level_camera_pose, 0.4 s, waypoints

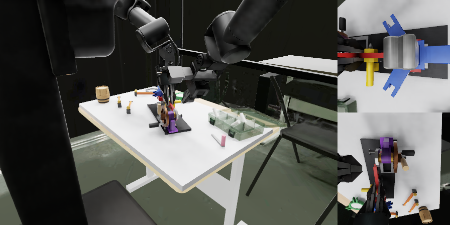R 67 281 769, -31 80 52, -26 -59 76, 0. L 2 322 865, 7 97 -25, 95 1 30, 10. Camera 402, 0 40 92, 100 0 0
R517570442469580552474441576000 L501581466507597475595501530010

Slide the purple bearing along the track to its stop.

R512577429476584548474447581000 L501581466507597475595501530000
